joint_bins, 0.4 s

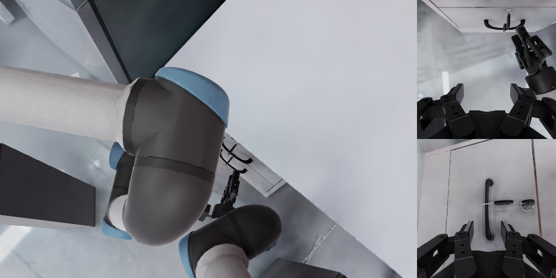R joints -195 58 40 -255 -131 -66, 272 -108 194, 95 9 -29, 30 -11 95, 40. L joints -195 -6 116 -202 -86 -61, 210 10 358, 7 -3 -100, -34 -94 0, 68. Camera 60 -102 1585, 21 8 -97, 36 -93 0

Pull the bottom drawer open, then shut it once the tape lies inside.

131 127 130 128 126 129 120 128 128 128 128 128 128 204
